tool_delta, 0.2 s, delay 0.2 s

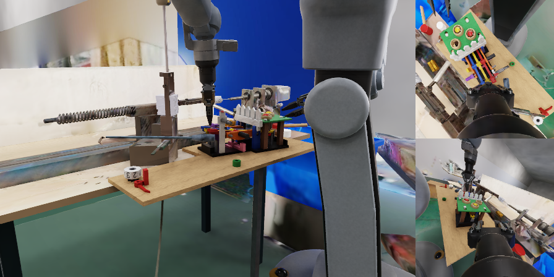R 283 194 1150, -92 38 9, -5 -34 94, 44. L 7 195 972, 5 99 10, -3 10 -99, 0. Camera 307, 0 25 97, 100 0 0

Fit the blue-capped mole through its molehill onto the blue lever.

R478500499478491527500 L500500500
